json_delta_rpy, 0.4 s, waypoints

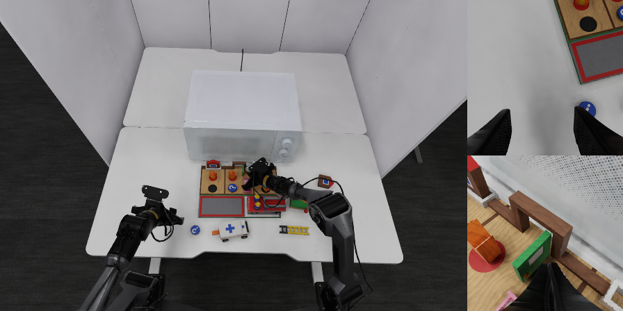R 462 -29 41, 59 52 -61, 66 -75 0, 0. L 226 259 192, 52 -11 -85, -21 -98 0, 50. Camera -93 47 1073, 52 -1 -85, 2 -100 2

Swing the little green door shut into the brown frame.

{"right": {"position": {"x": -0.6, "y": 22.6, "z": 2.0}, "rotation": {"roll": -0.2, "pitch": 0.0, "yaw": -0.2}}, "left": {"position": {"x": 0.3, "y": -0.3, "z": -0.6}, "rotation": {"roll": -0.1, "pitch": 0.0, "yaw": -0.2}}}
